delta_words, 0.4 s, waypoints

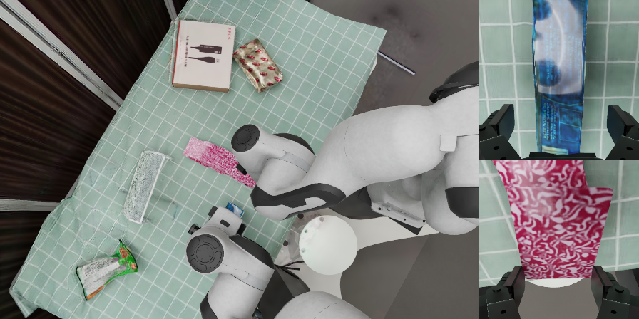R 121 1076 59, 34 89 -30, 65 0 76, 53. L -66 1025 -75, 0 100 0, 85 0 -52, 74. Camera 1126, 0 99 14, 100 0 0

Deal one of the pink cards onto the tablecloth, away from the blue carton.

R right 8 down 3 away 8 tipaway 0 close 23 L right 18 away 14 tipnear 1 ccw 4 tipright 1 close 1
